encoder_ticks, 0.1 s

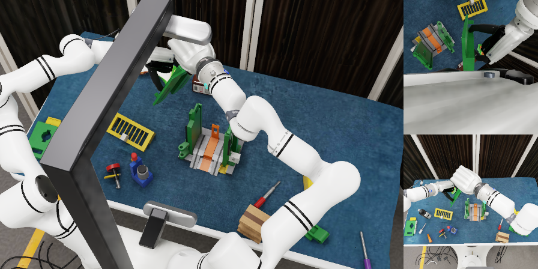R joints 68 -62 74 -102 53 32 -142, 459 50 464, 21 26 -94, 49 81 33, 30, tips -14 78 139, -26 124 139, -27 81 80, -45 84 77, -63 89 72. L joints -54 -64 -67 -79 -102 40 167, 476 105 310, -42 -51 -75, 87 -45 -18, 38, tips 12 74 141, 25 129 140, 30 85 81, 49 88 78, 67 93 74. Camera -295 -242 1502, 47 16 -87, 31 -95 0
2820,1343,2893,883,2647,2410,437,30,-14,78,139,-26,124,139,-27,81,80,-45,84,77,-63,89,72,1429,1317,1287,1152,886,2506,3945,38,12,74,141,25,129,140,30,85,81,49,88,78,67,93,74

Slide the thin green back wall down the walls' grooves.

2814,1323,2887,881,2619,2413,440,37,-14,78,139,-26,123,139,-27,81,80,-45,84,77,-63,89,72,1429,1317,1287,1152,886,2506,3945,16,11,74,141,25,128,140,30,85,81,49,88,78,67,93,74
